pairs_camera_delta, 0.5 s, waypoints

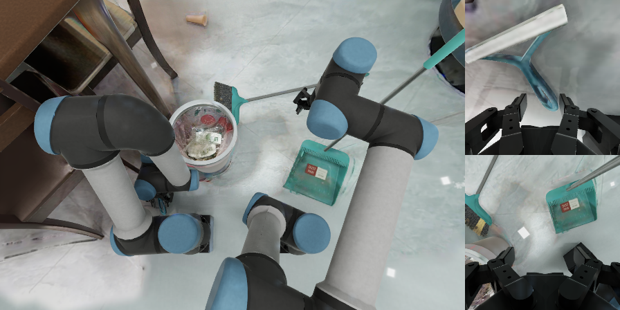R 240 -105 746, 1 31 95, 74 64 -21, 85. L -325 222 1104, -7 76 64, 100 3 7, 46. Camera 1139, -1 -31 -95

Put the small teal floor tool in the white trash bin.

R: position x=+0 y=+0 z=+0 | L: position x=+0 y=+0 z=-1 grip=-43
